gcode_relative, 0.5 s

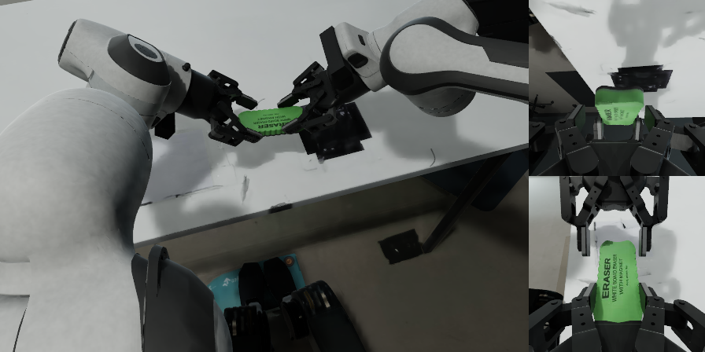R 690 -79 141, 8 76 -64, 99 -11 0, 47. L 693 -11 143, -10 -76 -64, 99 -12 -1, 68. Camera 209 86 769, 50 -12 -86, -24 -97 0

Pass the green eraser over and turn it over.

T1 G91 G1 X0.0 Y0.0 Z0.0 A0.0 B0.0 C0.0 S7.2
T2 G91 G1 X0.0 Y-0.1 Z0.2 A0.0 B0.0 C0.0 S68.4
